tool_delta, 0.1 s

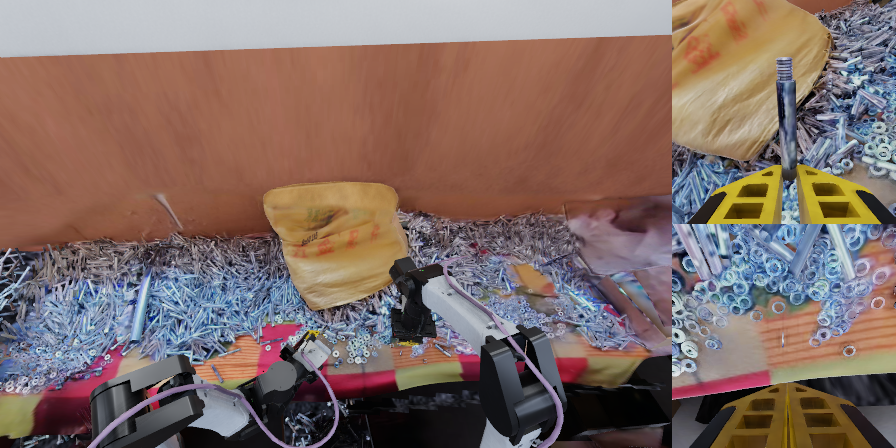R 184 795 349, -2 100 -8, 100 2 -10, 0. L -39 766 345, 47 19 86, 77 38 -51, 7. Camera 1189, 1 73 69, 100 -1 0

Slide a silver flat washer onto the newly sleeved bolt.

R503505527495498501500 L500500500500500500493
